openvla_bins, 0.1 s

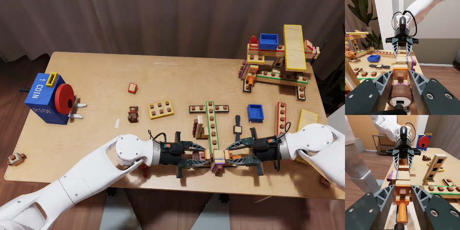R 181 131 752, -87 22 44, -1 -90 44, 30. L 107 134 760, 97 9 23, 2 89 -45, 31. Camera 829, 0 -47 -88

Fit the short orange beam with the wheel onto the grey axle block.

128 128 128 128 128 128 0 129 128 129 128 128 128 0
